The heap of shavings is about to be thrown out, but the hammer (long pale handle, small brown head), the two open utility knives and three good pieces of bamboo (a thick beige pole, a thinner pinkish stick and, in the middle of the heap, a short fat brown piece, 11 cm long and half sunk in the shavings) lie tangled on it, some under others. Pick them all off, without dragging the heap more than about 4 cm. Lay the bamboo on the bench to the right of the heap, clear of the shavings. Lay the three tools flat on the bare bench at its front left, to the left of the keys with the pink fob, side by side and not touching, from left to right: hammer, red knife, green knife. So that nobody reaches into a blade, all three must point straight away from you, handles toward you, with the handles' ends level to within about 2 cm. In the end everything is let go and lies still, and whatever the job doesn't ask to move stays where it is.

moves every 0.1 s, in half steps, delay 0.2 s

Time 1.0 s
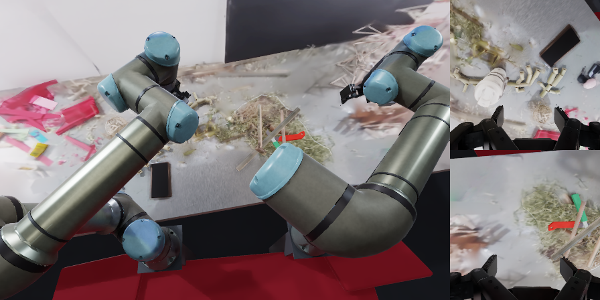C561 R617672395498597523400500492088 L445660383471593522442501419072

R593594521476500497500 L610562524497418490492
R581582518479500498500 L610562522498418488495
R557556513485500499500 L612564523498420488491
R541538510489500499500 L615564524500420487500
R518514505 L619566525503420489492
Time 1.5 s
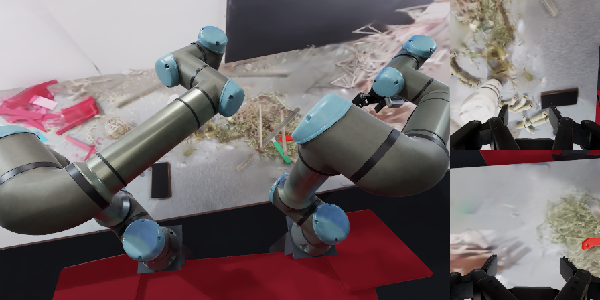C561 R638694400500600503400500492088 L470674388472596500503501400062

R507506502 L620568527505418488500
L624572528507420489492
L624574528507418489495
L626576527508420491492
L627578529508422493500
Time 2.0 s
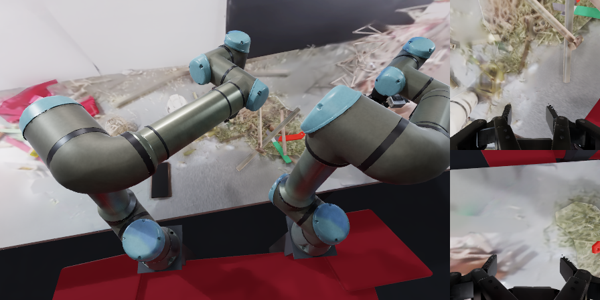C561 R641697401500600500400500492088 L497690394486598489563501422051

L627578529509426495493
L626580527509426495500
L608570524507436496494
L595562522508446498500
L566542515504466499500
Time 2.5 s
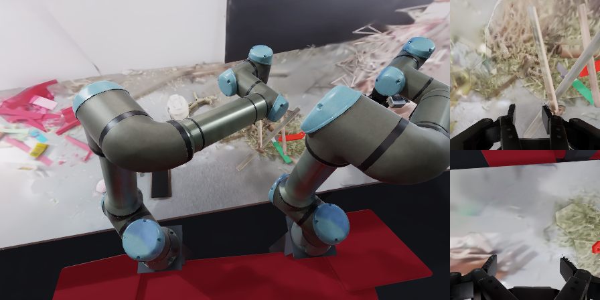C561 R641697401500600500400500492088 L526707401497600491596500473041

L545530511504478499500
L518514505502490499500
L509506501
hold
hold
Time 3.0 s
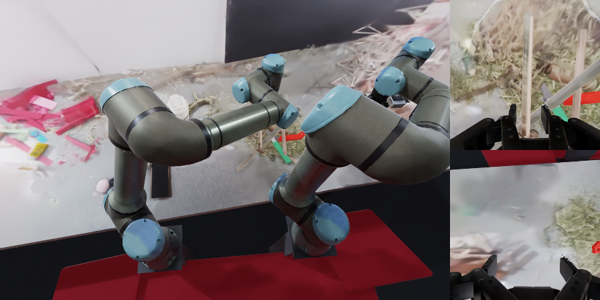C561 R641697401500600500400500492088 L538715404500600494600500496039

hold
L499514498503502501500
L499528496506502500500
L498556494508504499495
L496572495510504499495
L497564499506502500495
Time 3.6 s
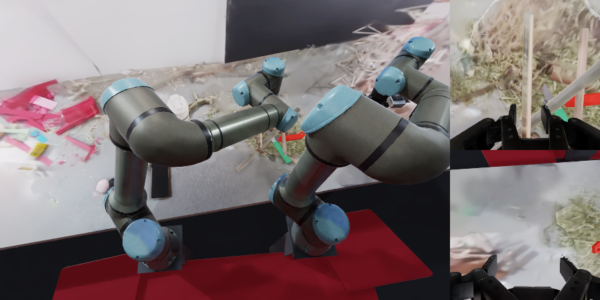C561 R641697401500600500400500492088 L538719403500600497600500495039

L497546499
L500530500
L500526500
L500522500
L500520500
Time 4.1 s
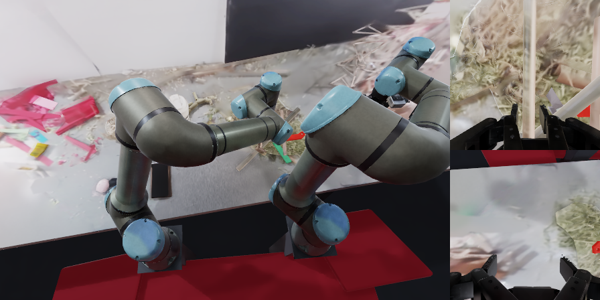C561 R641697401500600500400500492088 L537730403500600500600500494034

L500512500
L500506500
L500502500500500500466
L500500500500500500466
L500500500500500500468
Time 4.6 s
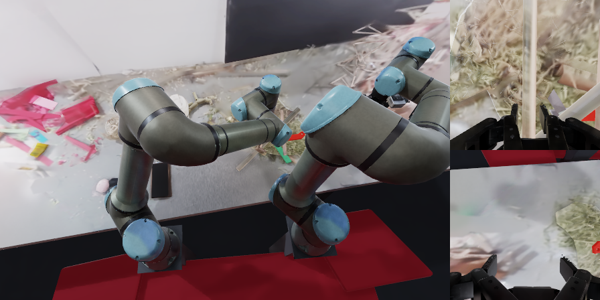C561 R641697401500600500400500492088 L537733403500600500600500494033

L500500500500500500480
L500490500500500500480
L500480500500500500480
L500448500
L503420501
L503402501
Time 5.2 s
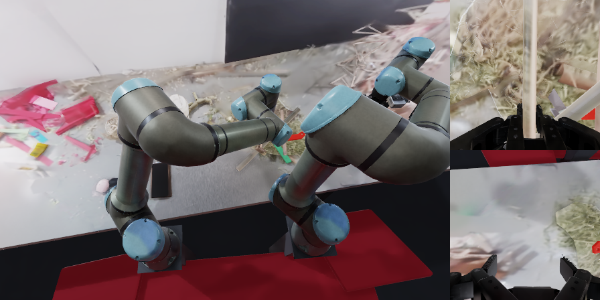C561 R641697401500600500400500492088 L537731403499600500600501494020

L503402501
L503424501
L503446501
L500476500
L500486500
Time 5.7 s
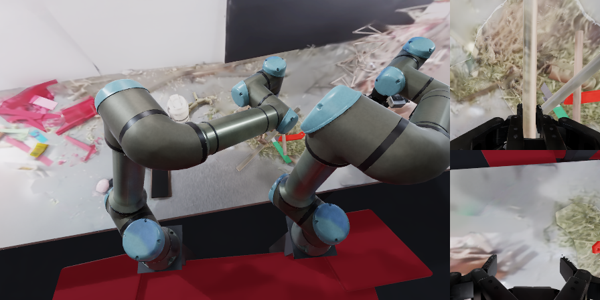C561 R641697401500600500400500492088 L537713403499600500600501494020

L500496500
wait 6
L489492497500504500490
L477486495500510500490
L445472486500522500490
L421464481500530500490
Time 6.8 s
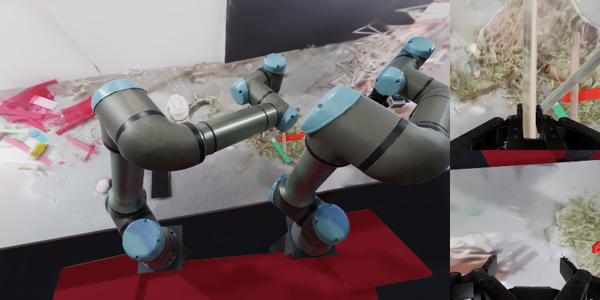C561 R641697401500600500400500492087 L536710402500600500600500492020

L388454472500542500490
L373452469500548500490
L359454467498552501490
L357458466498552501490
L354466464498554501490
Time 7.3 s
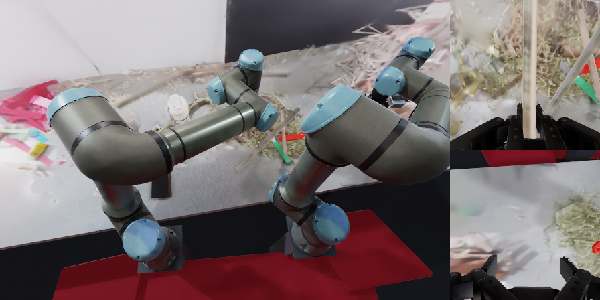C561 R641697401500600500400500492087 L515701397500600500593500463020

L354470462500556500490
L354478462500556500490
L354482462500556500490
L352488463500556500490
L352490463500556500490
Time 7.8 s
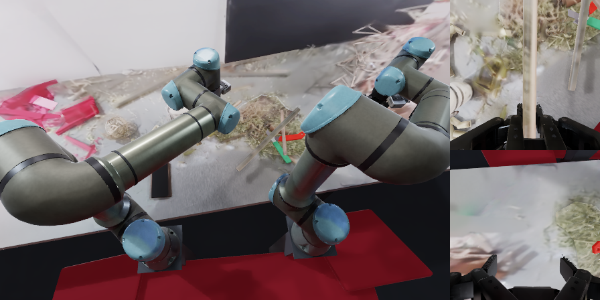C561 R641697401500600500400500492087 L481694388500600500568500427020

L352494463501556502490
L352498463501556502490
L352502463500556500490
L352504463498554501490
L353508461498554501490
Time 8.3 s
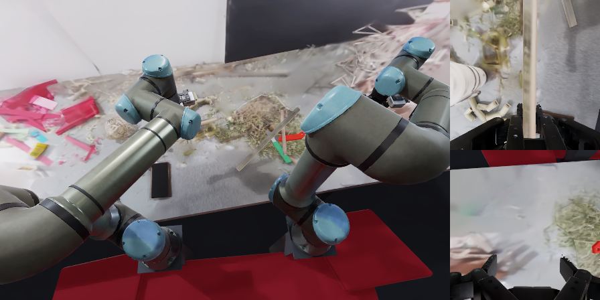C561 R641697401500600500400500492087 L447692380500600501529501404020

L353510461499554503490
L353512461500552500490
L354512462500552500490
L354516462500552500490
L354518462500552500490
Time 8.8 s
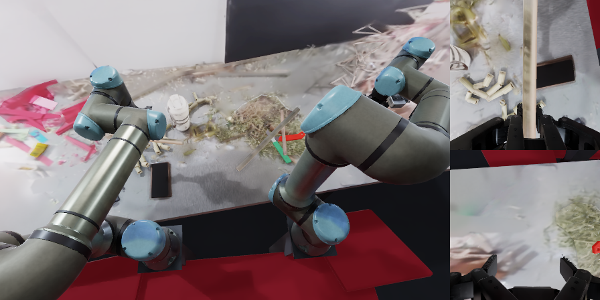C561 R641697401500600500400500492087 L413694371499600500486500401020

L354524462500550500490
L354524462500548500490
L356526464500548500490
L354526464500548500490
R487502500500504500500 L356530464500548500490
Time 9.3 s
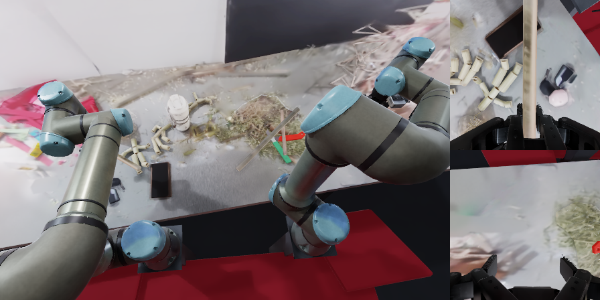C561 R641697401500600500400500492087 L380698362499600501448500415020

R472506498502508499500 L356532464500546500490
R436514495504518501493 L356536464500544500490
R410520493506526500493 L356536464500544500490
R376526493506536500486 L356536464500544500490
R361530492508540499492 L356536464500546500490
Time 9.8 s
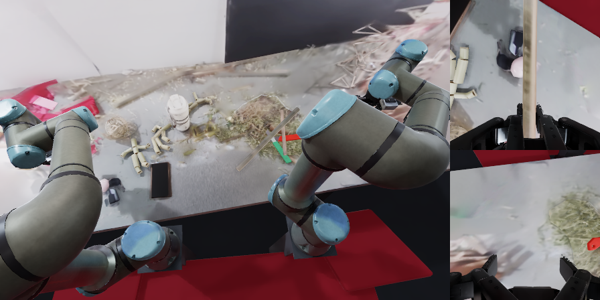C561 R634699400500600501400500500084 L347706354499600501420500440020

R350532491508544499485 L356540464500544500490
R350532489508544498492 L359544465500544500490
R350532489508542498485 L370562466500540500490
R350532489507542496493 L379580469500540500490
R350532489507540496486 L424604480499524498490
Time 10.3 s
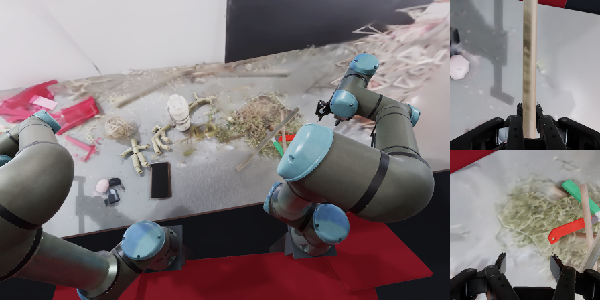C561 R601706398502600507405500532065 L314715346499600501404500472020

R350532489507540496493 L462614491499512498490
R352532488507538496487 L495598497
R352534488507538496494 L497574497
R367530490505532496490 L501544497
R381528489503528497500 L499534498
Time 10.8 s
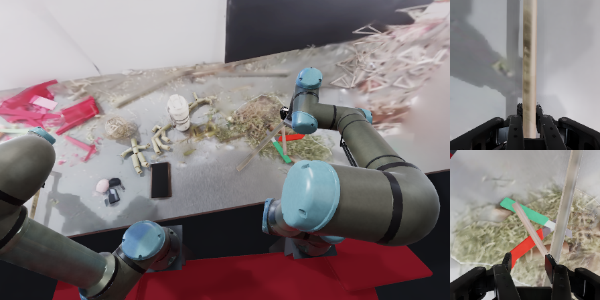C561 R566713395508599511420500560048 L301736343500600501401500486020

R420518494501518497495 L501516497500500500527
R447512498501512497500 L499508498500500500527
R480504502 L501504497500500500527
R490502503 L500502500500500500518
L499502498500500500505
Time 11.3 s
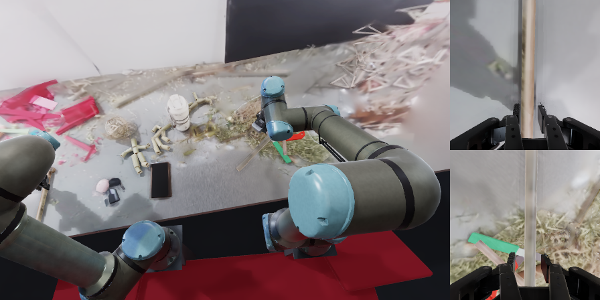C561 R546718393513599511431500573040 L301741343500600501401500486035

hold
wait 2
R501512502 L500488500
R502526506 L500474500
R506554506500498500500 L498432501
R509572510500496500500 L498402501
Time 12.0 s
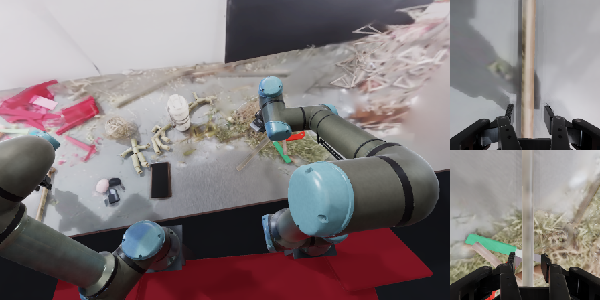C561 R545719394513598512432500573039 L301740342500600501401500486047

R508564506 L498382501
R506546505 L498386501
R504528501 L499414503
R504526501 L499440503
R502522499 L498474501
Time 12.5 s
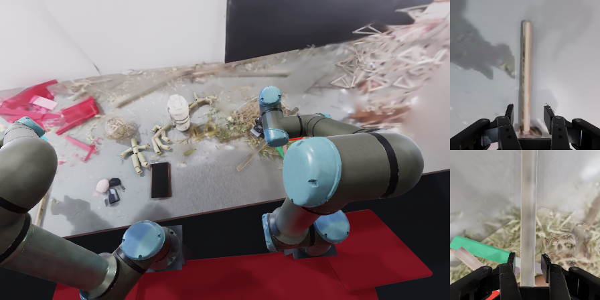C561 R546731396513598512430500572039 L301719342500600501401500486047

R502520499 L498486501
R501514497
R501506497
R501502497500500500461
R499502498500500500461
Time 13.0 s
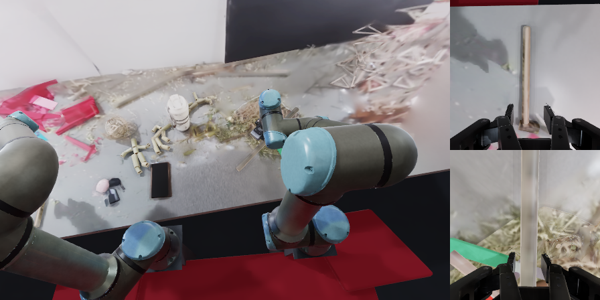C561 R547735397513598512430500572039 L301714342500600501401500486047

R499502498500500500463
R499502498500500500477
R499490498500500500477
R499480498500500500477
R500448500
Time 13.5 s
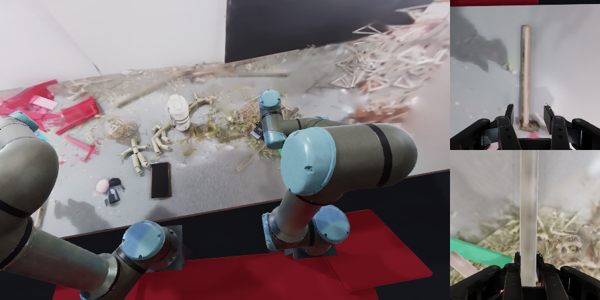C561 R547735397513598512430500572023 L301714342500600501401500486047

R501424502
R499404503
R499404503
R499426503
R501450502
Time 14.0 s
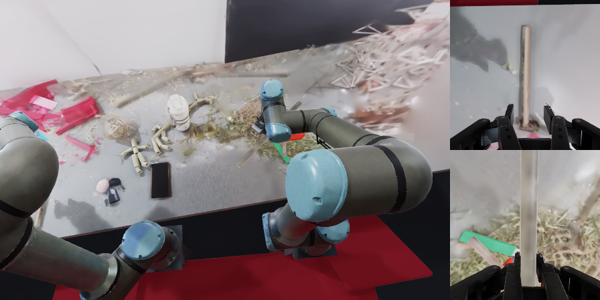C561 R547721396513598512430500572023 L301714342500600501401500486047

R501480502
R501490502
hold
hold
hold
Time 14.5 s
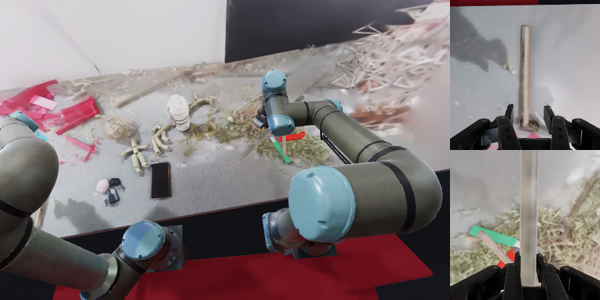C561 R547713396513598512430500572023 L301714342500600501401500486047

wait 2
R514498504500496500490
R527498504498492501490
R561498508497482503490
R587500510495474504490
R622500516494464506490
R638500517493460504490
R650502517491458505490
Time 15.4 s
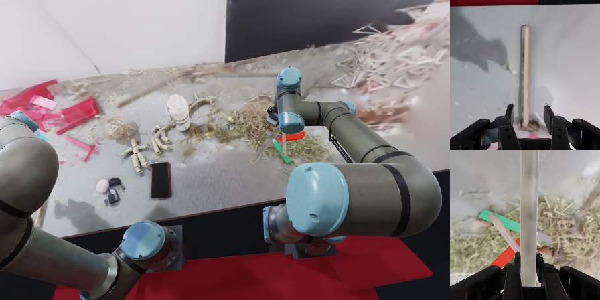C561 R559712398510599512422500562023 L301714342500600501401500486047

R650502517491458505490
R651500521491458505490
R651502519491458505490
R651506519490458503490
R651508519490460503490
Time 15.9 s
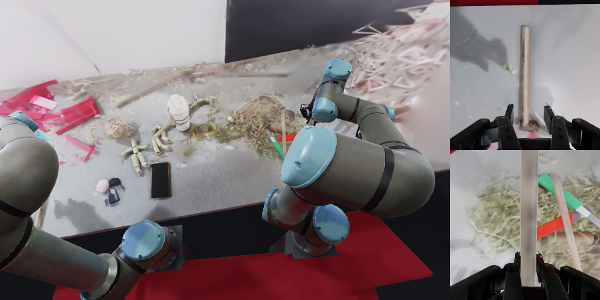C561 R594712403503600507406500533023 L301714342500600501401500486047

R649514520492462501490
R649520520492464501490
R636550518492468501490
R622576516492472501490
R572608509496484499490
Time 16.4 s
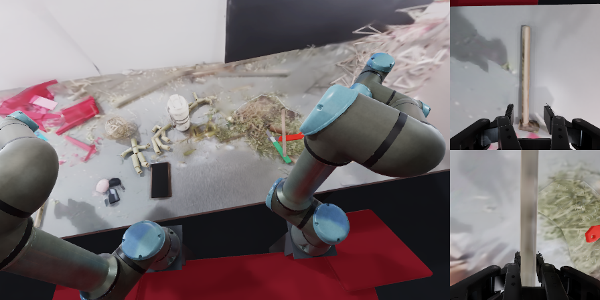C561 R628715407500600501400500503023 L301714342500600501401500486047

R533618504498494501490
R501600497
R499576498
R497544499
R497534499
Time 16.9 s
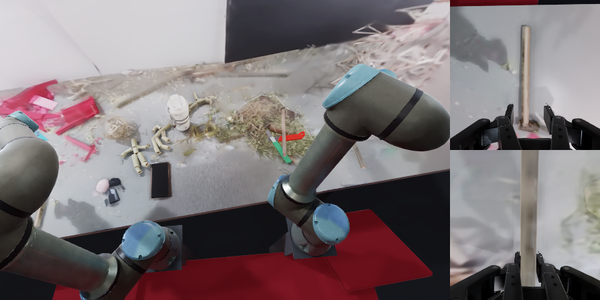C561 R641737409500600498400500493023 L301714342500600501401500486047

R497516499500500500520
R497508499500500500520
R497502499500500500520
R498502501500500500511
hold
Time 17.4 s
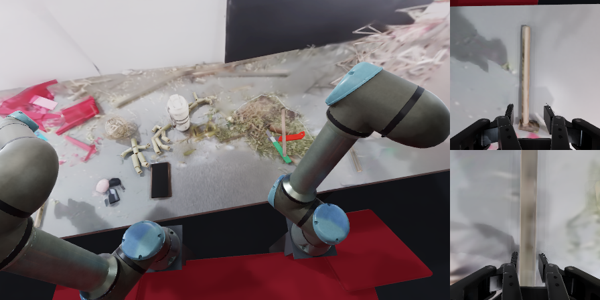C561 R641742409500600498400500493037 L301714342500600501401500486047

hold
hold
R499488498
R499476498
R498438501
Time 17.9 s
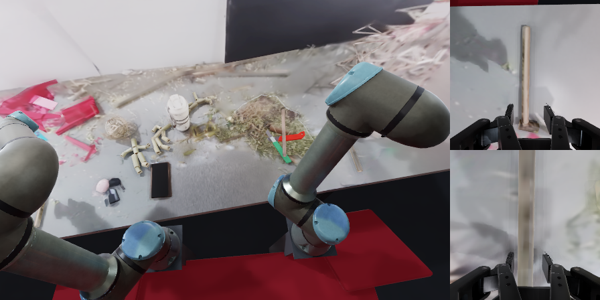C561 R641742409500600498400500493043 L301714342500600501401500486047

R499410503
R471384503
R442380502500502500500
R398408501500506500500
R374438500500508500500
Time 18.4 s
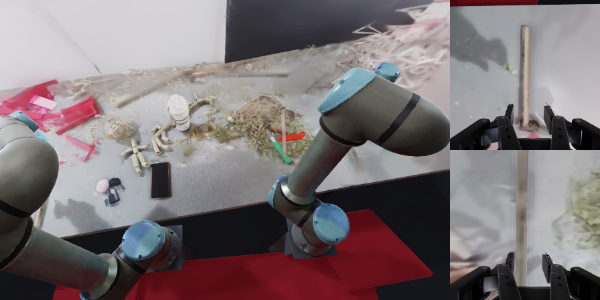C561 R637726408500600498400500493043 L301714342500600501401500486047

R354472496500508500500
R350480497500508500500
R348492498500508500500
R348494498502508499500
R350502497502508499500
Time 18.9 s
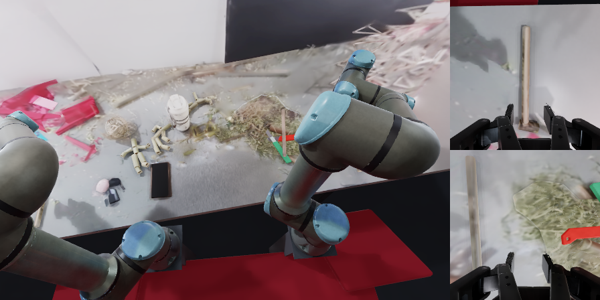C561 R607714408500600498400500499043 L301714342500600501401500486047

R352504497500508500500
R369510497500506500500
R384512497
R422512500500504500500
R448510500
